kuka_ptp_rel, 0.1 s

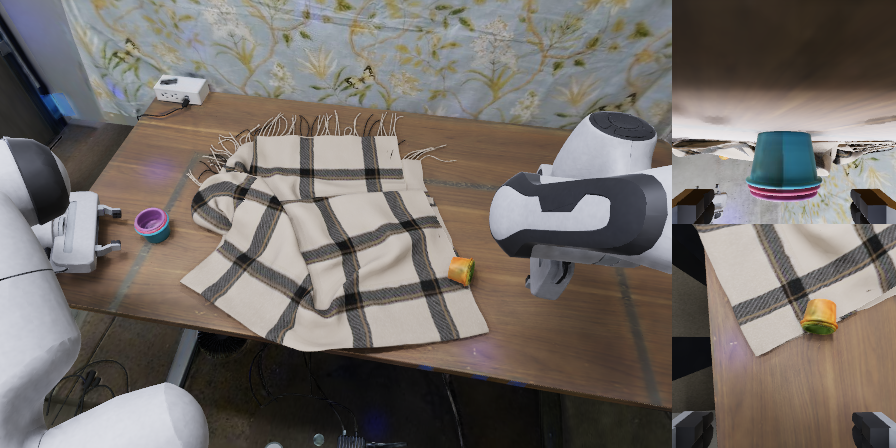R joints 15 -8 -17 -150 -4 142 -39, 430 -260 202, 0 0 -100, 100 -8 0, 78. L joints 38 57 18 -92 -71 79 20, 468 568 48, 42 -87 -26, 90 43 -1, 78. Camera -6 -2 807, 60 10 -80, 17 -99 0

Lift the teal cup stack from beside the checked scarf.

L: PTP_REL {A1 -0.42, A2 0.12, A3 -0.64, A4 -0.50, A5 -0.37, A6 0.93, A7 0.22}
L: GRIP(78.0)
